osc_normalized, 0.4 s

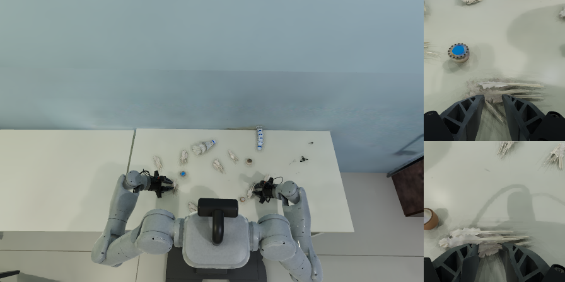R 292 -212 14, 28 58 -77, 89 -45 -1, 25. L 295 247 14, 18 -67 -72, -97 -26 0, 21. Camera -116 15 1334, 47 1 -88, 4 -100 1

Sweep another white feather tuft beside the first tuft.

[0.045, 0.097, 0.000, -0.002, -0.008, 0.016, 0.37, 0.042, -0.133, 0.007, 0.012, 0.003, -0.194, 0.48]
